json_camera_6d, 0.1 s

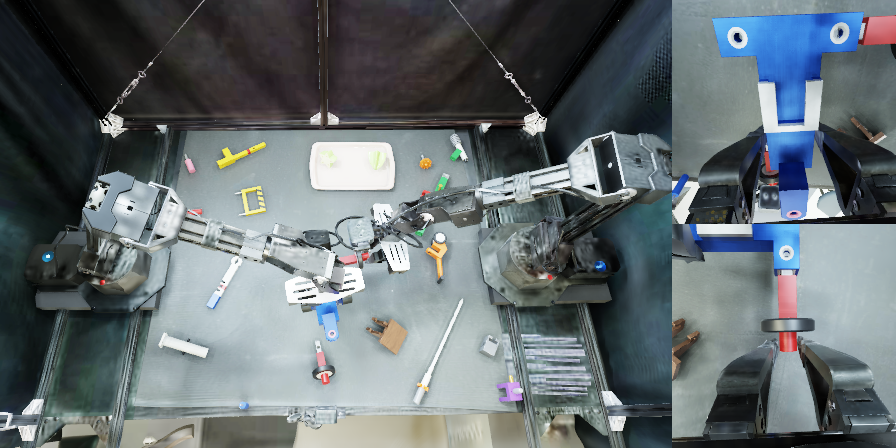R 71 72 945, -47 45 76, -21 -89 40, 16. L -22 171 902, -1 41 91, 98 -18 9, 44. Camera 974, 2 -41 -91
{"right": {"position": [0.071, 0.072, 0.945], "rotation": [-0.855, -0.028, -0.519, -0.215, -0.891, 0.401], "gripper": 0.016}, "left": {"position": [-0.022, 0.171, 0.902], "rotation": [-0.202, -0.893, 0.403, 0.979, -0.179, 0.093], "gripper": 0.044}}

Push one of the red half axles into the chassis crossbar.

{"right": {"position": [0.066, 0.074, 0.943], "rotation": [-0.853, -0.027, -0.520, -0.217, -0.889, 0.402], "gripper": 0.000}, "left": {"position": [-0.022, 0.171, 0.902], "rotation": [-0.202, -0.893, 0.403, 0.979, -0.179, 0.093], "gripper": 0.000}}
